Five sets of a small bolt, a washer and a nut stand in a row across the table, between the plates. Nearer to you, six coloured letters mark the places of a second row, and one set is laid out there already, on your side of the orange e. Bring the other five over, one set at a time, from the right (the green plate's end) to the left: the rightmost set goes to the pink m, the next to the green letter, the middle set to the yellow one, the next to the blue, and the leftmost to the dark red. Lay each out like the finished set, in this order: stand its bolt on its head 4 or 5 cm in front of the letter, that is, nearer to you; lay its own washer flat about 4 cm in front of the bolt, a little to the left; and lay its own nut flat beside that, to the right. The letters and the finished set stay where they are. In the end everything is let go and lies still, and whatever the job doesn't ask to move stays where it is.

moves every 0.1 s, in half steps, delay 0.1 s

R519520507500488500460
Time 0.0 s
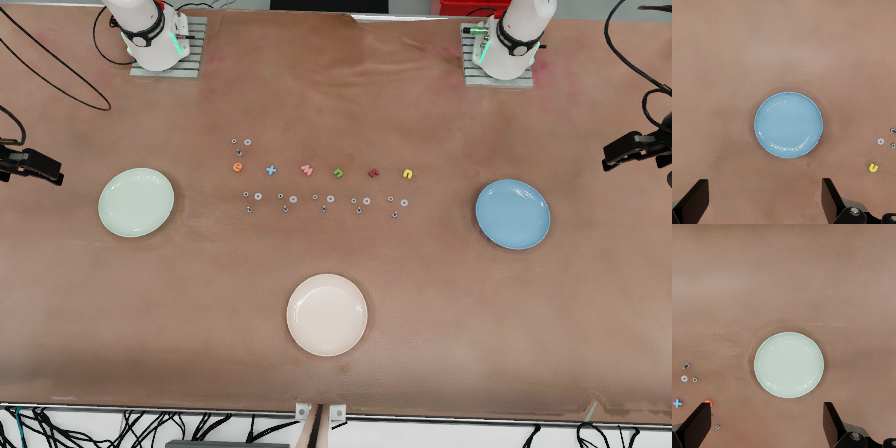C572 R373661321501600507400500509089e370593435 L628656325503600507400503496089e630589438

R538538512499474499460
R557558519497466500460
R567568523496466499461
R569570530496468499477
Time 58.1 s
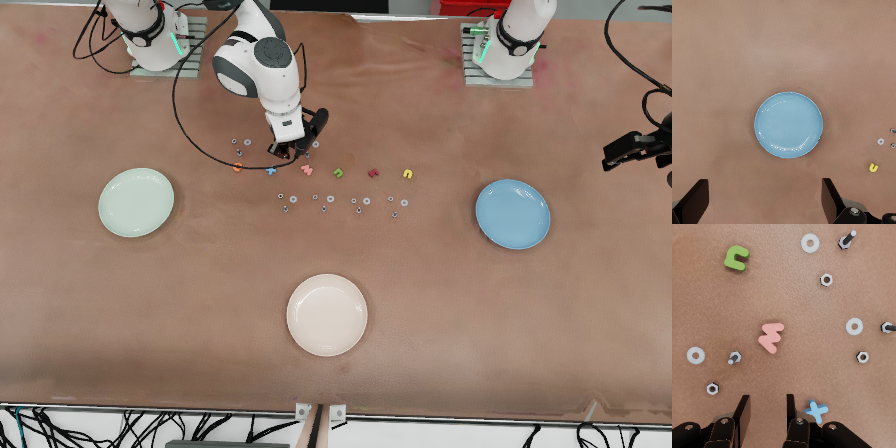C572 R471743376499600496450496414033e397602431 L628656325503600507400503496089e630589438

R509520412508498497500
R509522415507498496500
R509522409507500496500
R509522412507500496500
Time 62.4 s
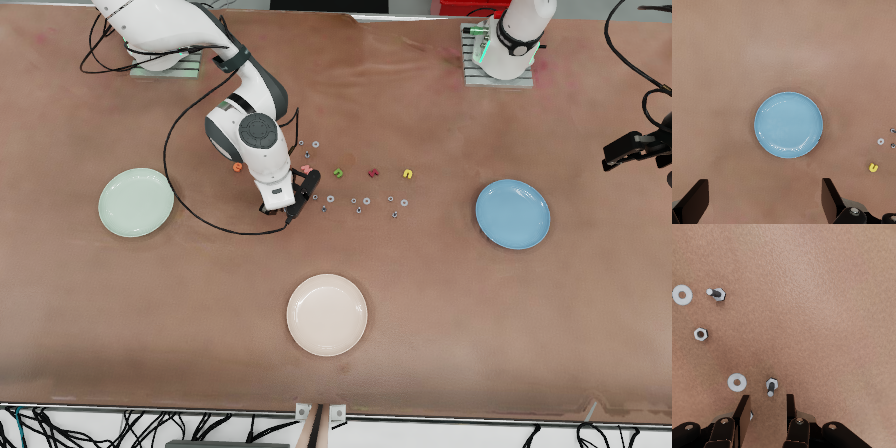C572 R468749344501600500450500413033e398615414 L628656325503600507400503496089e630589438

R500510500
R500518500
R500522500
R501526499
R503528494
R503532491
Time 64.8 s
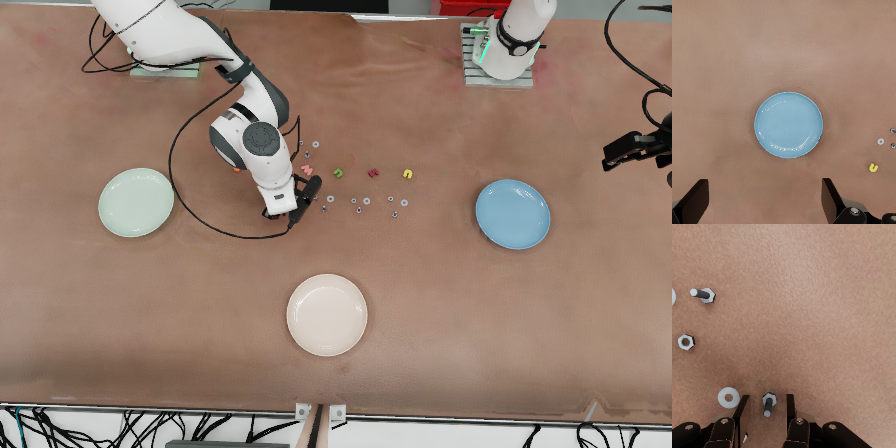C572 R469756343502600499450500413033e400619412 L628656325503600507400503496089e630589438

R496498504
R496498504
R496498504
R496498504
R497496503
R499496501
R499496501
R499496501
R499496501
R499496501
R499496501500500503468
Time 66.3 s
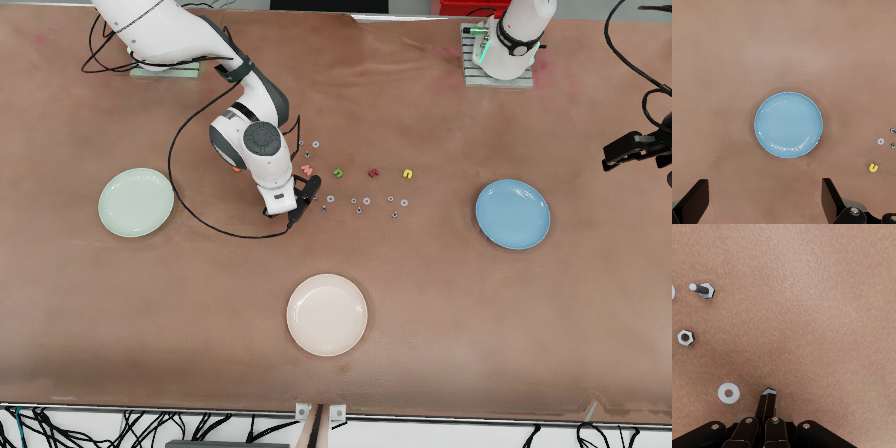C572 R468755344500600500450500413004e400619412 L628656325503600507400503496089e630589438

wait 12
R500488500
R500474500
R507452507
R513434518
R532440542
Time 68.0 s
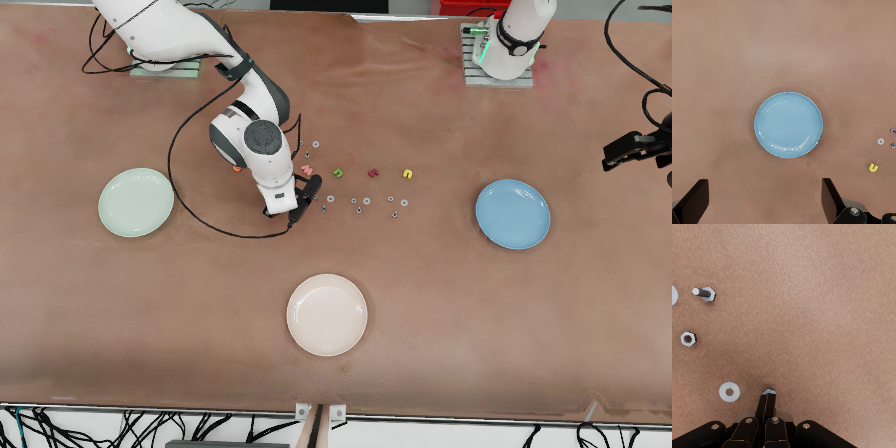C572 R468752343500600499450499413004e400618413 L628656325503600507400503496089e630589438

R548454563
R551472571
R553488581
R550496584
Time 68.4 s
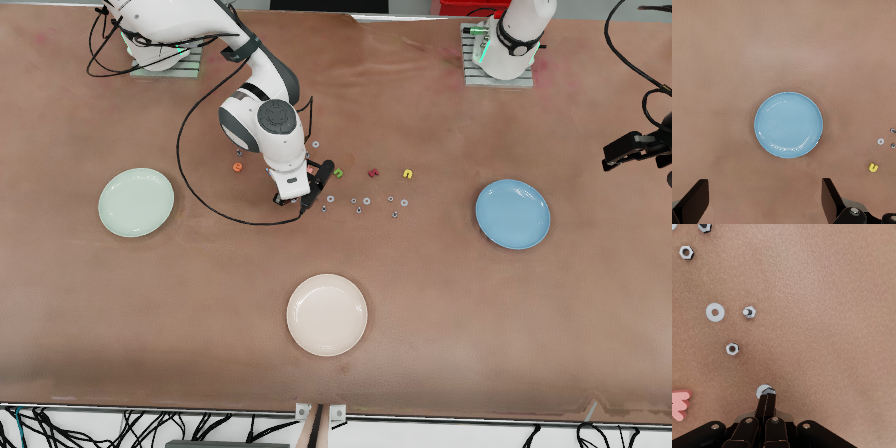C572 R477745349500600499450499413004e401615416 L628656325503600507400503496089e630589438

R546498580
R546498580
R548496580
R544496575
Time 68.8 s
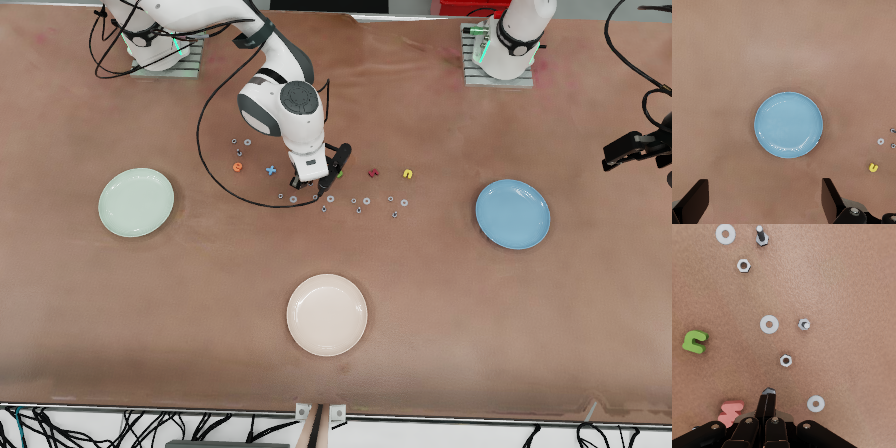C572 R487746361500600500450500413004e406615420 L628656325503600507400503496089e630589438

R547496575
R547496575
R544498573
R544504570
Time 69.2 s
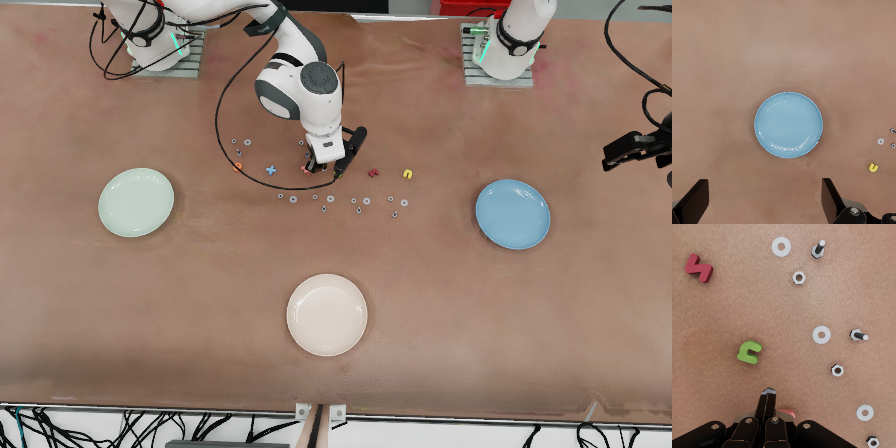C572 R497745372500600500450500414004e410615423 L628656325503600507400503496089e630589438

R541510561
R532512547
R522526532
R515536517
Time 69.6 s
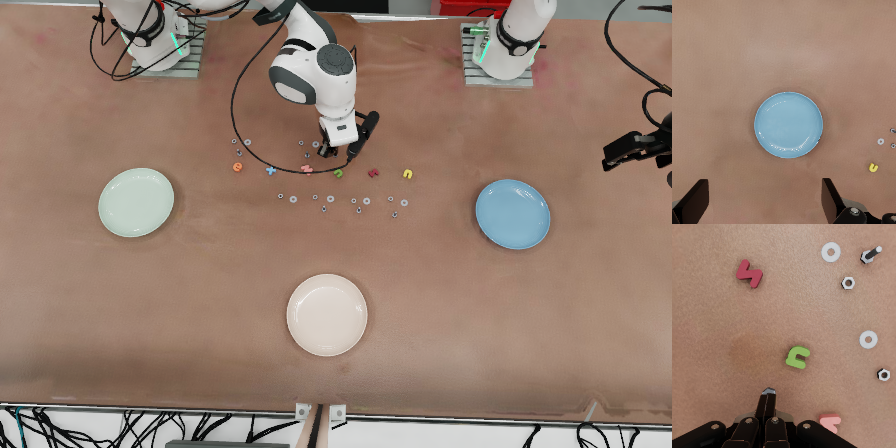C572 R502745381500600500450500414004e413615425 L628656325503600507400503496089e630589438

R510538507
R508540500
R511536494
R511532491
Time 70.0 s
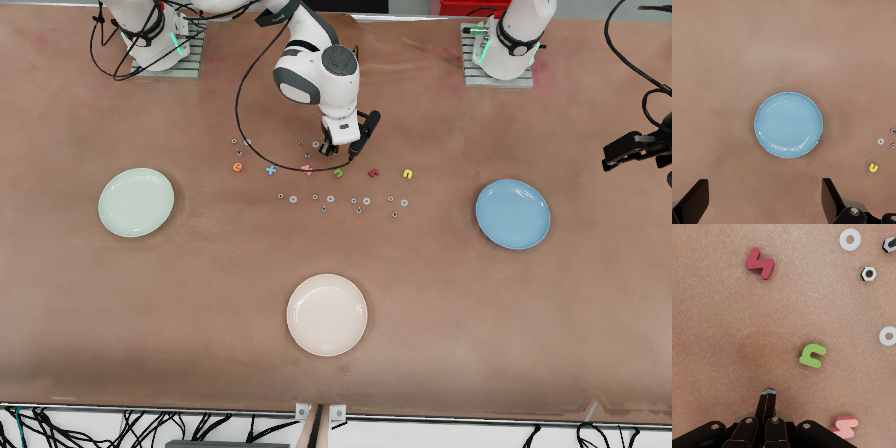C572 R502750383499600501450500414004e414617425 L628656325503600507400503496089e630589438

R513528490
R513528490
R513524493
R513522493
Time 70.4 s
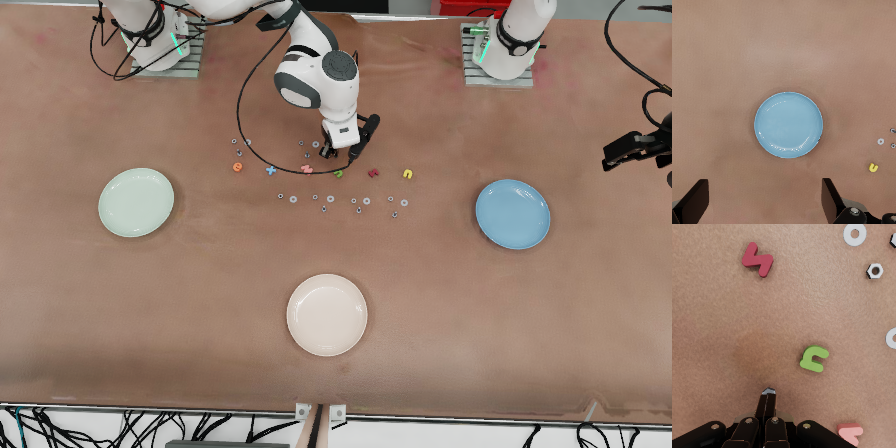C572 R502752383498600501450500414004e415618424 L628656325503600507400503496089e630589438

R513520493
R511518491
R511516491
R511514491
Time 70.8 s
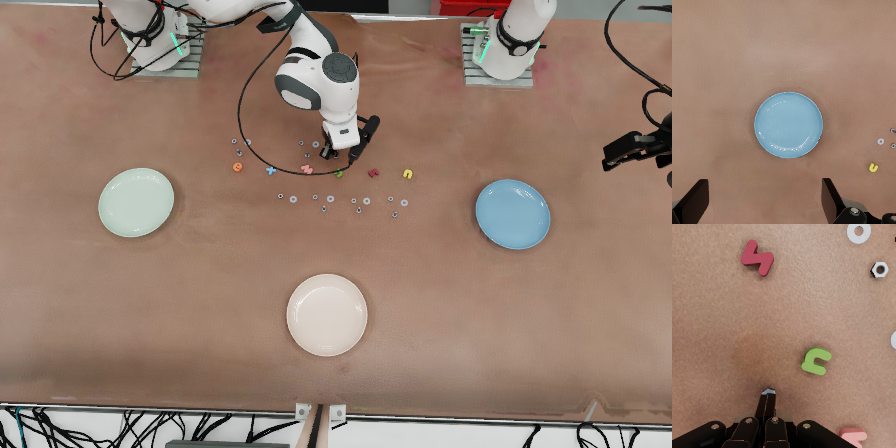C572 R503754383498600501450500414004e416619424 L628656325503600507400503496089e630589438

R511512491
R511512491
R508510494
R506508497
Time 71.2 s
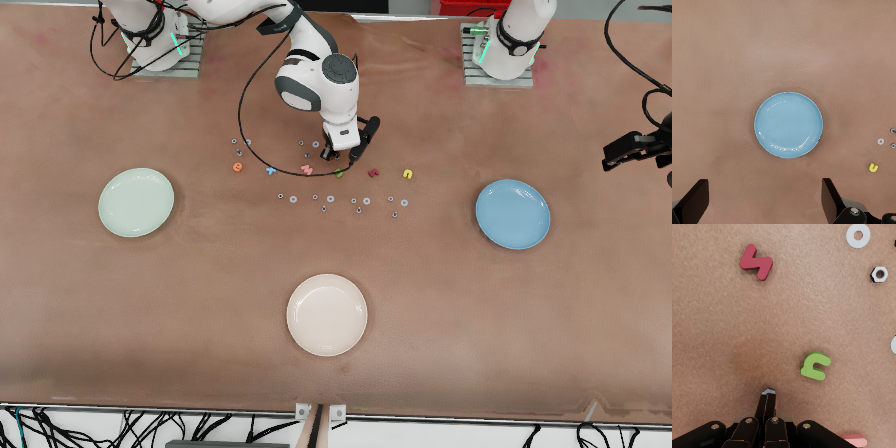C572 R504755382500600500450500413004e416620423 L628656325503600507400503496089e630589438

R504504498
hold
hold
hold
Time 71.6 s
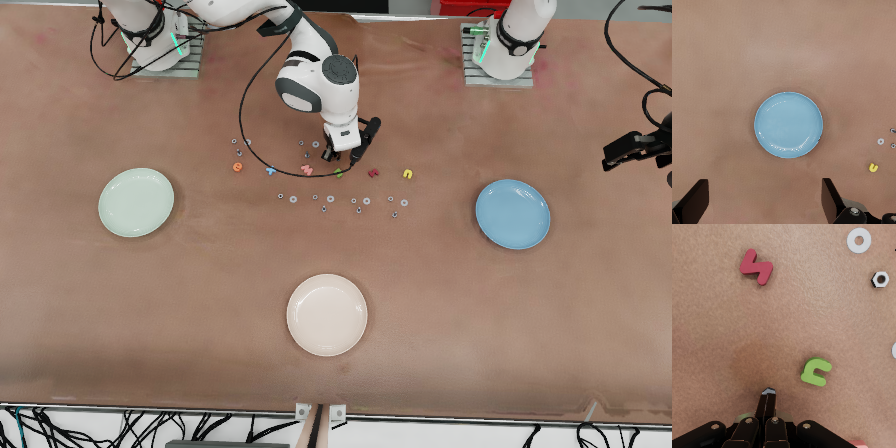C572 R504755382500600500450500413004e416620423 L628656325503600507400503496089e630589438

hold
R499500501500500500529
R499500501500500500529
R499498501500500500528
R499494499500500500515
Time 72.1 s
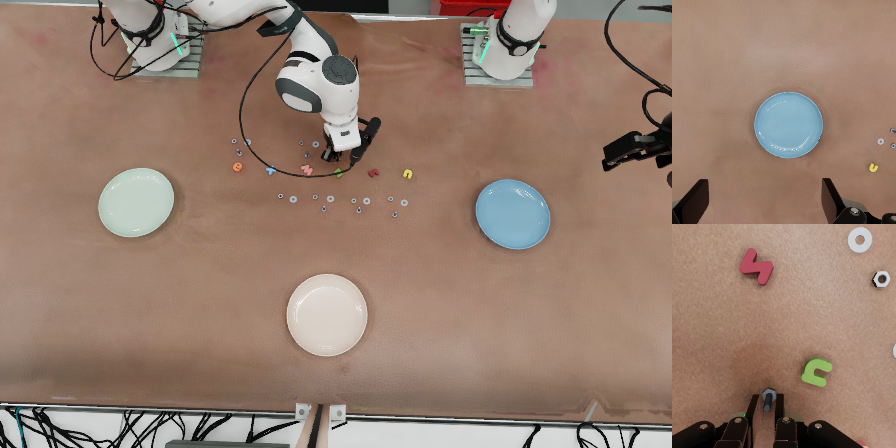C572 R504756382500600500450500413029e416620423 L628656325503600507400503496089e630589438

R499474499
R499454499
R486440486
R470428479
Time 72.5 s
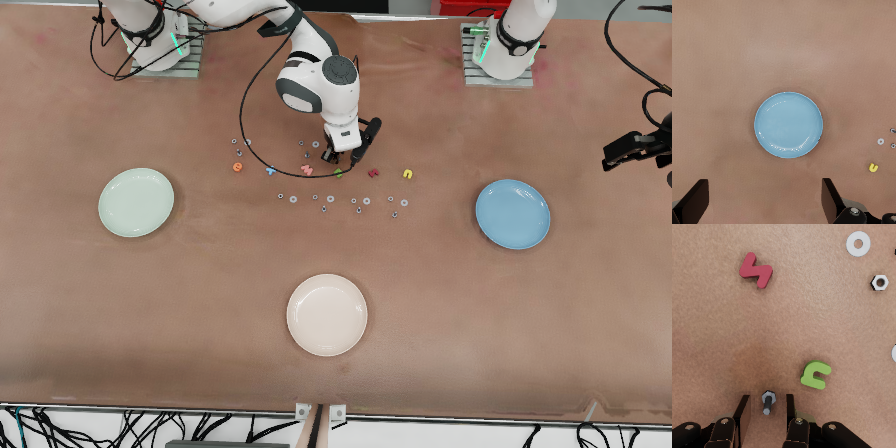C572 R505755381501600499450500414032e416620423 L628656325503600507400503496089e630589438

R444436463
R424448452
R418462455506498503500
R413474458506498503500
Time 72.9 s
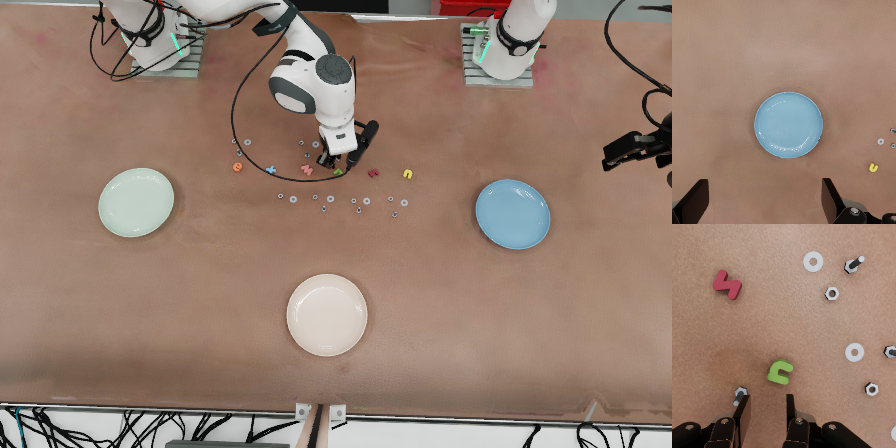C572 R500748371501600497449498414032e412617422 L628656325503600507400503496089e630589438

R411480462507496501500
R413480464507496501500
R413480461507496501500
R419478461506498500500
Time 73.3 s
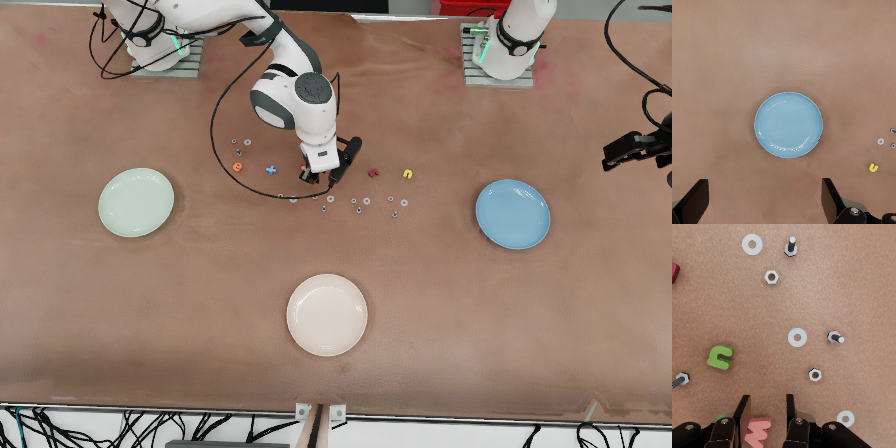C572 R489749361500600497449497414032e407616419 L628656325503600507400503496089e630589438

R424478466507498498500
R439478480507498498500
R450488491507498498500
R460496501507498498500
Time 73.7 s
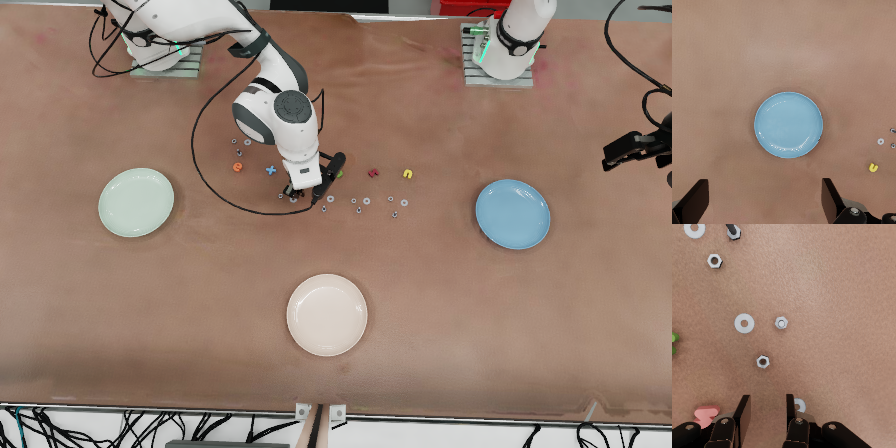C572 R481749353500600497449498414032e404616417 L628656325503600507400503496089e630589438

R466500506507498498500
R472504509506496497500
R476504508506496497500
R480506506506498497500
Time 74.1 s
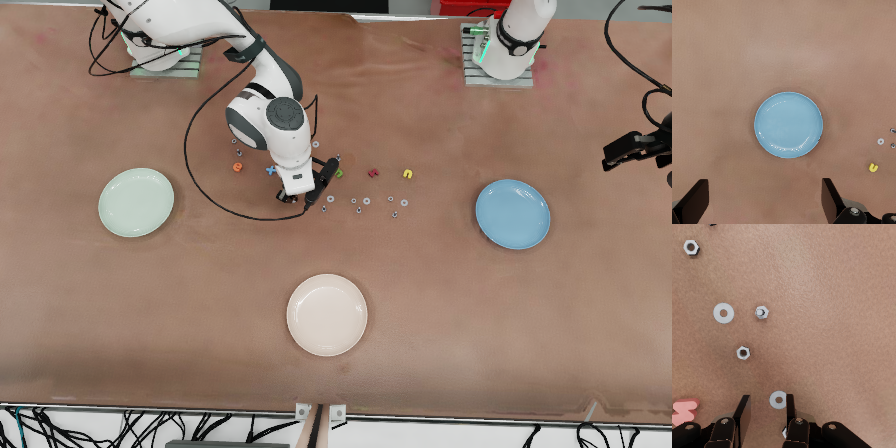C572 R477750351499600498449497414032e403616416 L628656325503600507400503496089e630589438

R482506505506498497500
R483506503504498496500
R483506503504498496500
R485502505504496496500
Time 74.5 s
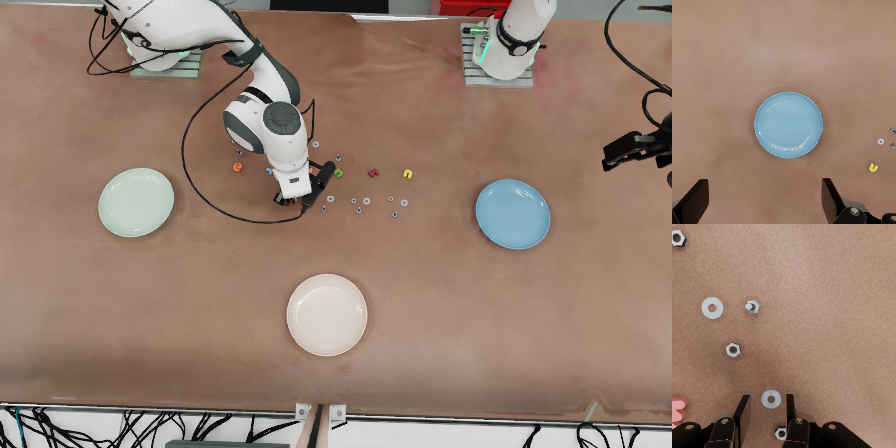C572 R475752350498600498449497414032e403617415 L628656325503600507400503496089e630589438

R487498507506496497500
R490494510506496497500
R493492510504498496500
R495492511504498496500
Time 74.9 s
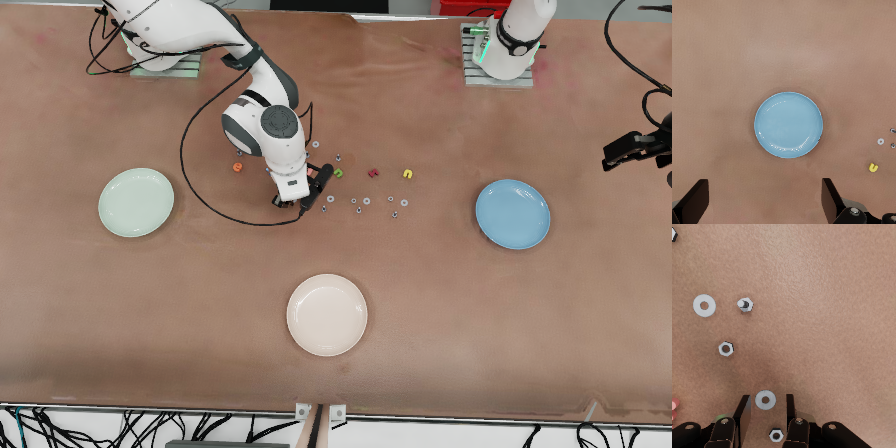C572 R474753349499600498449497414032e403618415 L628656325503600507400503496089e630589438

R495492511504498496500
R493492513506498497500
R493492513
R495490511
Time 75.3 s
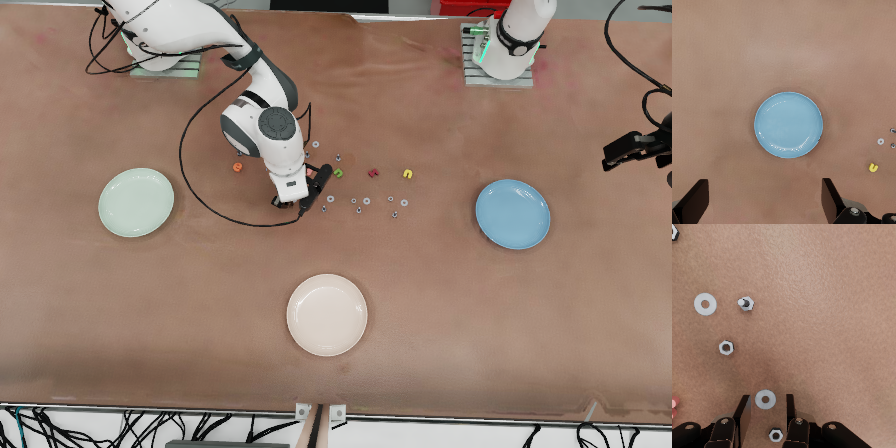C572 R474753350500600499450500414032e402617415 L628656325503600507400503496089e630589438

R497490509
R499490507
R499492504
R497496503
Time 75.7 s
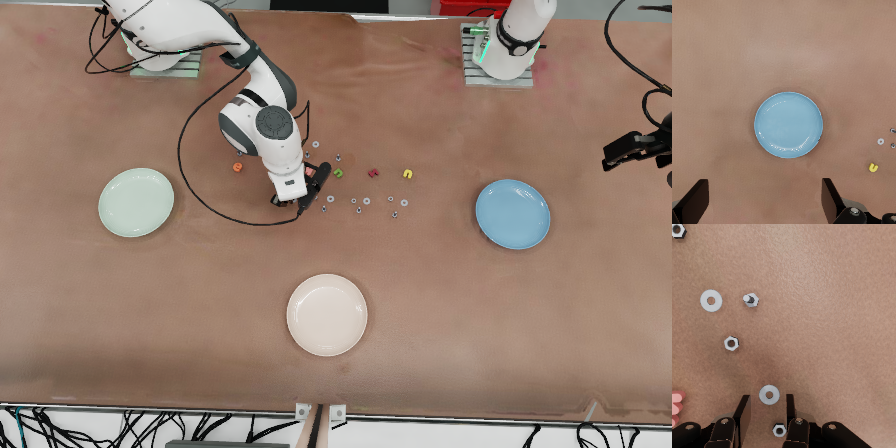C572 R474752351501600500450500413032e401617415 L628656325503600507400503496089e630589438

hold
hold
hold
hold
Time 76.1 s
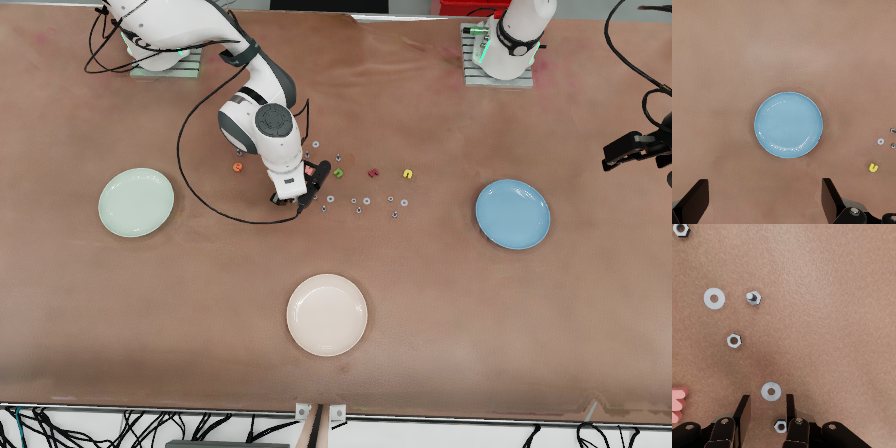C572 R473752351500600500450500413032e401616415 L628656325503600507400503496089e630589438

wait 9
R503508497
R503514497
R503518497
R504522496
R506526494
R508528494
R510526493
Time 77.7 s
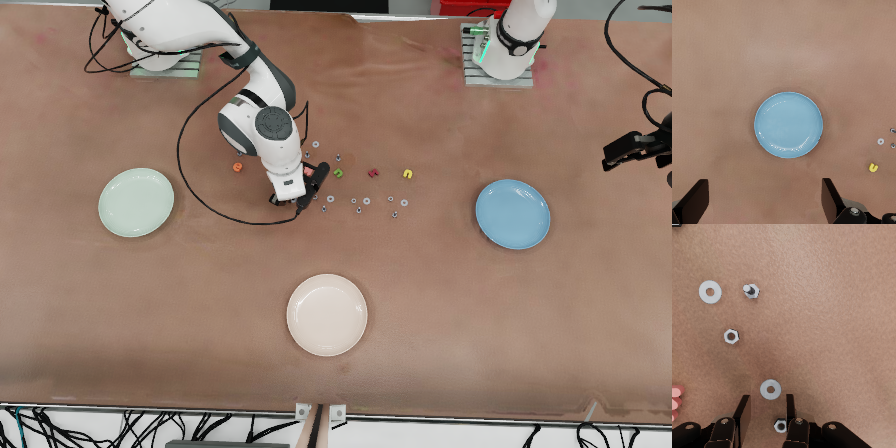C572 R472754352499600501450501414032e401617415 L628656325503600507400503496089e630589438

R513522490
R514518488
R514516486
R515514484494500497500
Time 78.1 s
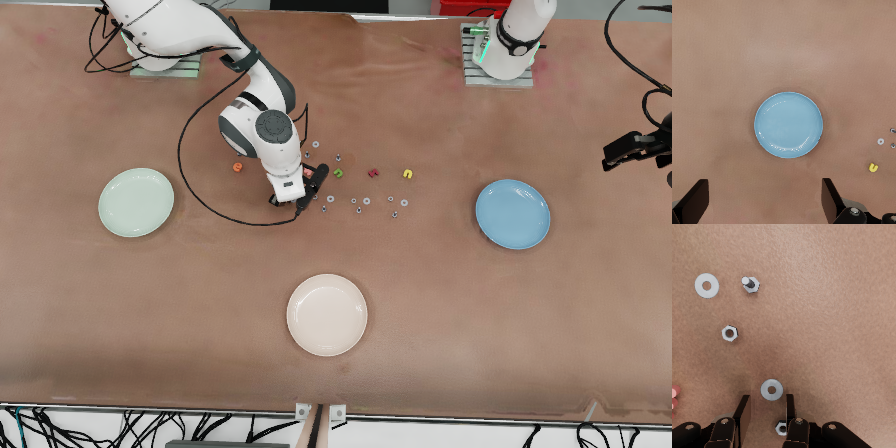C572 R472756353499600502450501414032e402618414 L628656325503600507400503496089e630589438

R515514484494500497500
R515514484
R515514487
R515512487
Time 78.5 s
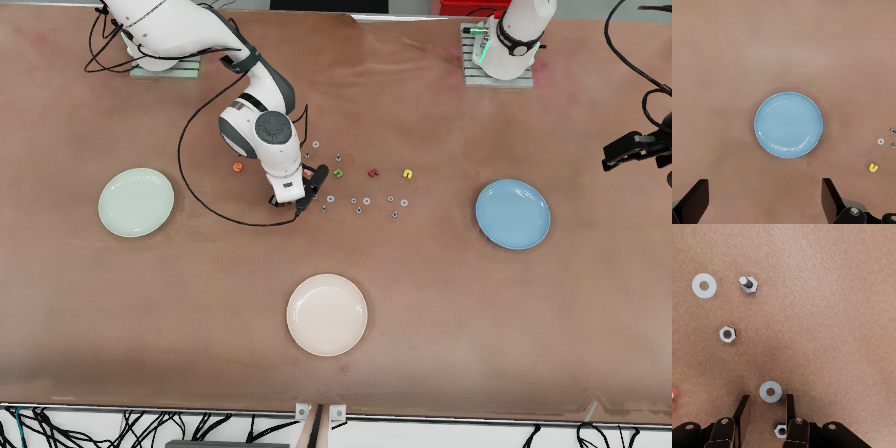C572 R472757352499600502449502414032e402618414 L628656325503600507400503496089e630589438

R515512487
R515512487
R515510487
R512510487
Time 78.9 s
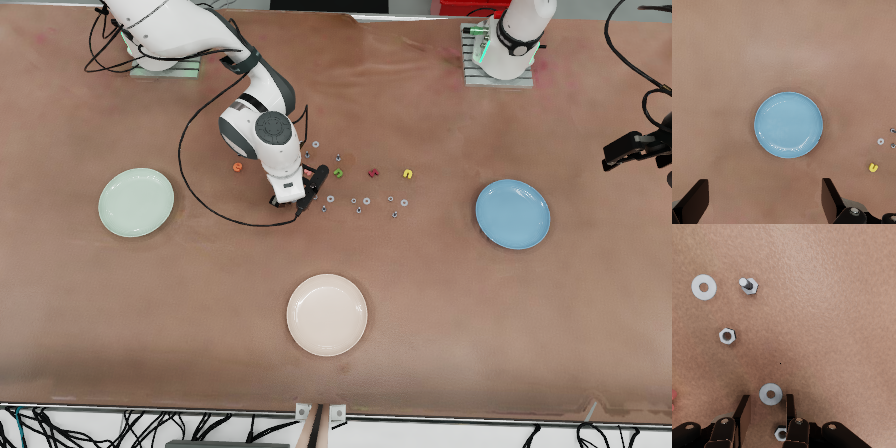C572 R473758352500600501450501414032e402619413 L628656325503600507400503496089e630589438

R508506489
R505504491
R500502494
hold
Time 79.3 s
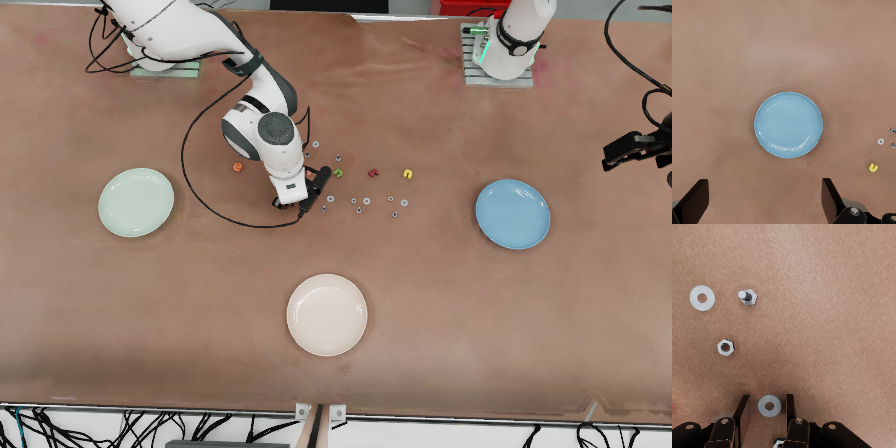C572 R474758351501600500450500414032e403620413 L628656325503600507400503496089e630589438

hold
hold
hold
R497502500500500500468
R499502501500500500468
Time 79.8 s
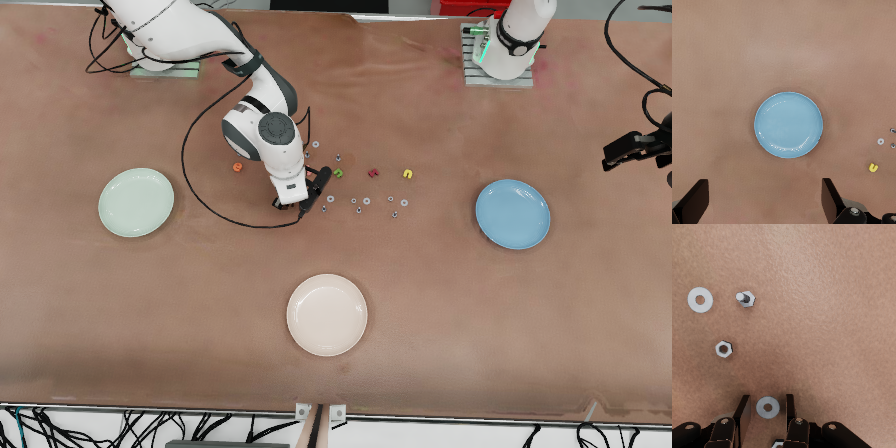C572 R474758351500600500450500414032e403620413 L628656325503600507400503496089e630589438

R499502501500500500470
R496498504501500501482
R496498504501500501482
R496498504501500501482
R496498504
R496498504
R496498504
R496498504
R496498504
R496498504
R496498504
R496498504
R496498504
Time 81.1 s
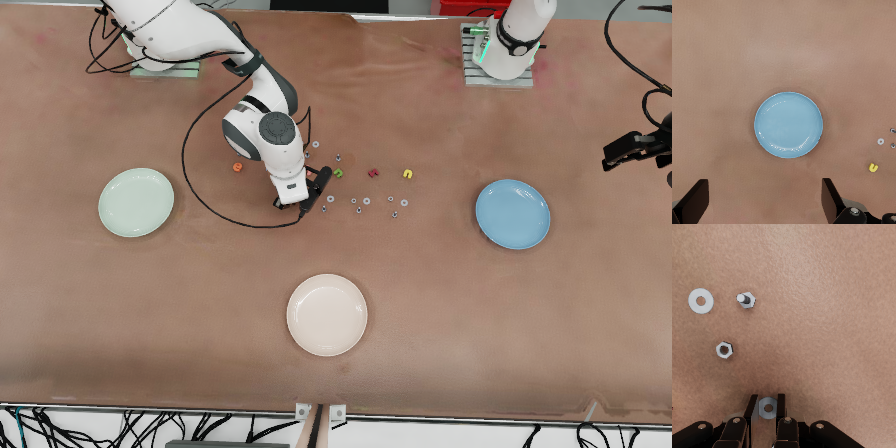C572 R474758351500600500450500414019e403620413 L628656325503600507400503496089e630589438

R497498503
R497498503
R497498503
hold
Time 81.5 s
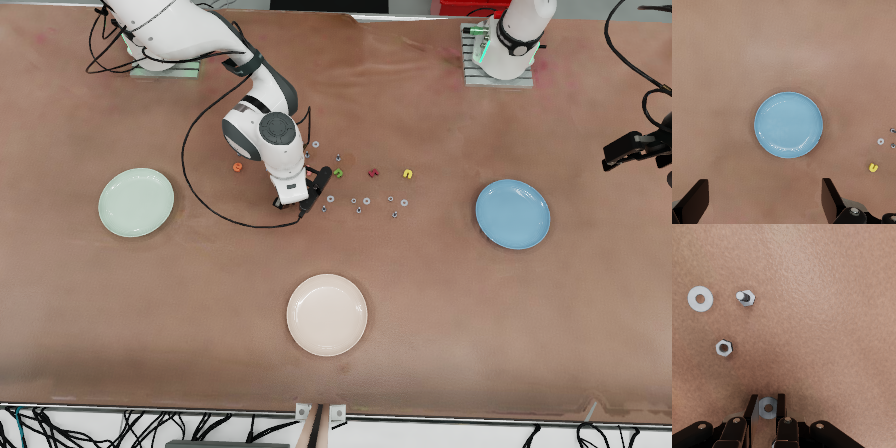C572 R474758351499600500450500414019e403619413 L628656325503600507400503496089e630589438

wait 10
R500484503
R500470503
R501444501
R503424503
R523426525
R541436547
